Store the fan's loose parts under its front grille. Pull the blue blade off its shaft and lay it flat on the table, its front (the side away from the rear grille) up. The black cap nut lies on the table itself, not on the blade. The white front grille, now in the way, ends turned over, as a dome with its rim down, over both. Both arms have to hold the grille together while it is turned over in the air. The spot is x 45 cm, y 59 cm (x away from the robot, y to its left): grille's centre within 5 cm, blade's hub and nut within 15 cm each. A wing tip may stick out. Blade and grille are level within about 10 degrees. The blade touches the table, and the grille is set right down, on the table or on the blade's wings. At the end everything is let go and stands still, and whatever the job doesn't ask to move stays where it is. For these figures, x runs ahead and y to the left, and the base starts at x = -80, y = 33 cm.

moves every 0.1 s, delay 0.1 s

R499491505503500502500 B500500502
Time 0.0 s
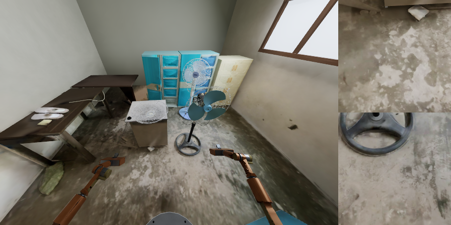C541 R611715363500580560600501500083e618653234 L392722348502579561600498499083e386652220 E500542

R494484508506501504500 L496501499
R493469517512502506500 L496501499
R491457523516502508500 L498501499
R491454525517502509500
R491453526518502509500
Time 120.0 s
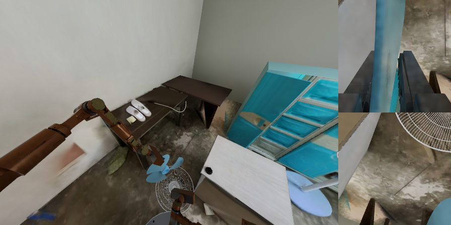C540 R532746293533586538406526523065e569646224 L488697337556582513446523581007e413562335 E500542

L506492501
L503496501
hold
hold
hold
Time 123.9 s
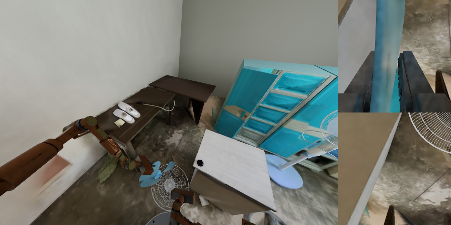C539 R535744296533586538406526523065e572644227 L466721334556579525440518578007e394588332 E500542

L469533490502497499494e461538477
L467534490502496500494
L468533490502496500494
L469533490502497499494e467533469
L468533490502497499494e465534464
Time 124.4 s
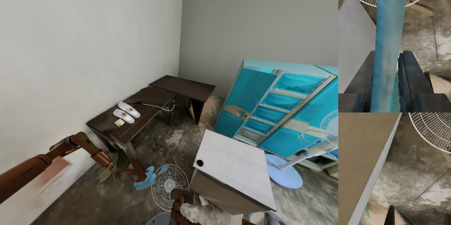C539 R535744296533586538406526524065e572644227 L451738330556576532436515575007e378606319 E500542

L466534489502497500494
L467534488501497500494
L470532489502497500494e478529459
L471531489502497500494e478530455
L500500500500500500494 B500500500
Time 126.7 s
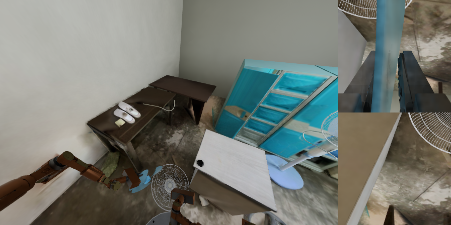C539 R535744296533586538406526523065e573644227 L437751327552576540430511571007e366619304 E500542

L499502498500498501494
L498502498500498502494
L499501498
L501501499
L500503499
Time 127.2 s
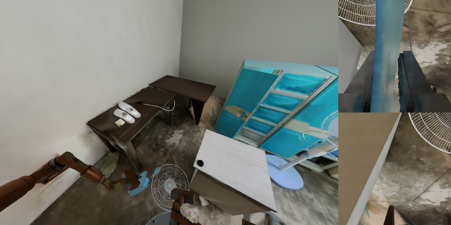C539 R535744296533586538406526523065e573644227 L436752325549577541427510568007e367620304 E500542

L500503498500500501494
L499503499
L500502499500499501494e499503496
L501503498
L500504499
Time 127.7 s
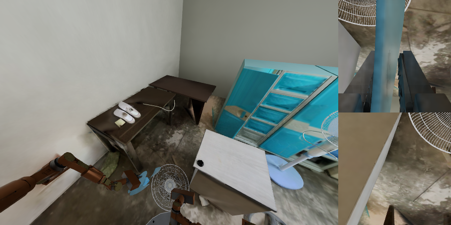C539 R535744296533586538406526523065e573644227 L436753326547578542427508568007e368620303 E500542

L500503500
L500503499
L500504499
L501503500
L500503499
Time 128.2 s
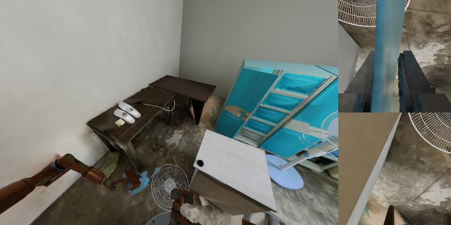C539 R535744296533586538406526523065e573644227 L436755326547578542427508568007e368622302 E500542

L500503499
L501503499
L501504499
L501504499
L501503499
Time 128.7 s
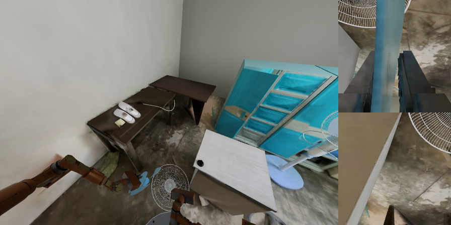C539 R535744296533586538406526523065e573644227 L436756326547578542427508568007e369623301 E500542

L501503500
L500503500
L500503499
L500504499
L501502500
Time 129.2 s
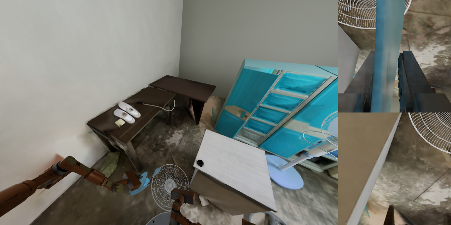C539 R535744296533586538406526523065e573644227 L436758326547578542427508568007e370624300 E500542

L501502499
L500503499
L500504500
L501504500e498505493
L501503499e497504492
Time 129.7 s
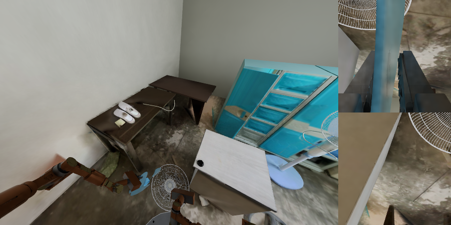C539 R535744296533586538406526523065e573644227 L437759326548577542427509568007e371625298 E500542

L500504498
L500504499
L500503500
L501503500
L501502499
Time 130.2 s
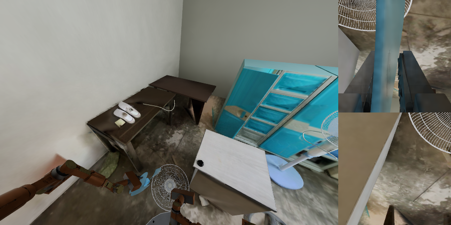C539 R535744296533586538406526523065e573644227 L436761326547577542427508568007e371627296 E500542

L500502499
L500503500e497504492
L501504499e497505491
L500504498
L500503499
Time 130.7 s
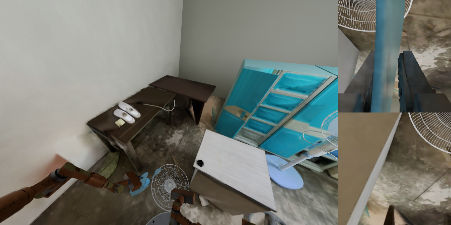C539 R535744296533586538406526523065e573644227 L437763325548578542427508568007e371628293 E500542

L500503500
L501504500
L501504499
L501503499e497504491
L500503499e496505490
